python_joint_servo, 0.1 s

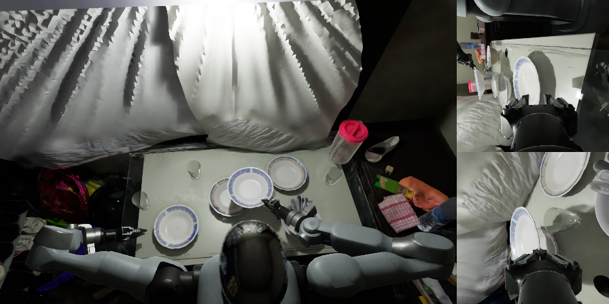R joints 10 9 -86 141 157 26 11, 373 -114 175, 65 50 -57, -46 -35 -82, 3. L joints 116 18 -1 -76 62 -23 -73, 280 437 77, 22 -81 -54, -14 52 -84, 34. Camera -107 46 1352, 54 -1 -84, -4 -100 -1
right.servo_j([0.178, 0.164, -1.508, 2.463, 2.736, 0.462, 0.193])
right.gripper.move(0.003)
left.servo_j([2.018, 0.315, -0.020, -1.321, 1.083, -0.409, -1.276])
left.gripper.move(0.034)

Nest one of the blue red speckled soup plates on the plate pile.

right.servo_j([0.085, 0.383, -1.376, 2.384, 2.746, 0.503, 0.255])
right.gripper.move(0.000)
left.gripper.move(0.036)
